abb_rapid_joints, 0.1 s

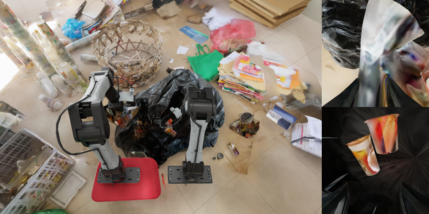R joints -3 129 55 -16 -15 -38, 312 -144 118, 2 26 -97, 56 -80 -21, 66. L joints 7 104 81 -68 9 91, 331 178 340, 1 -17 -99, -100 -9 1, 36. Camera -110 -32 1089, 51 0 -86, -1 -100 0
T_ROB_R: MoveAbsJ [-3.2,128.8,54.6,-15.8,-15.1,-37.5], vmax, fine, tool0;
T_ROB_R: g_MoveTo 66.2;
T_ROB_L: MoveAbsJ [6.5,103.9,80.9,-67.7,9.5,91.0], vmax, fine, tool0;
T_ROB_L: g_MoveTo 35.9;

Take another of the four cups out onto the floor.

T_ROB_R: MoveAbsJ [-2.9,128.5,53.9,-15.5,-15.4,-38.2], vmax, fine, tool0;
T_ROB_R: g_MoveTo 67.3;
T_ROB_L: g_MoveTo 28.8;
